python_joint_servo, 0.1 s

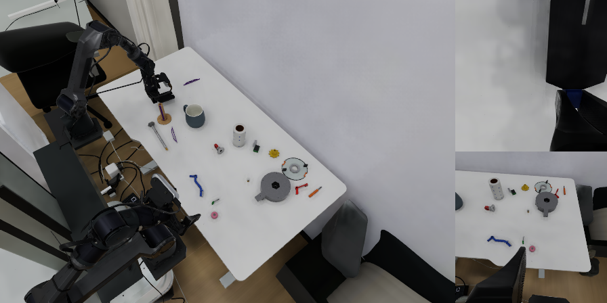R joints 1 1 -26 0 68 -3, 100 -297 356, 76 3 -64, 8 -100 4, 100. L joints 16 133 -65 3 28 20, 337 390 42, -4 1 -100, -15 -99 0, 16. Camera -2 -611 1095, 34 43 -84, 78 -62 0
right.servo_j([0.013, 0.022, -0.451, 0.005, 1.193, -0.045])
right.gripper.move(0.100)
left.servo_j([0.271, 2.319, -1.141, 0.060, 0.484, 0.341])
left.gripper.move(0.016)

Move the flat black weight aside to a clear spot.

left.servo_j([0.272, 2.322, -1.120, 0.065, 0.456, 0.351])
left.gripper.move(0.000)
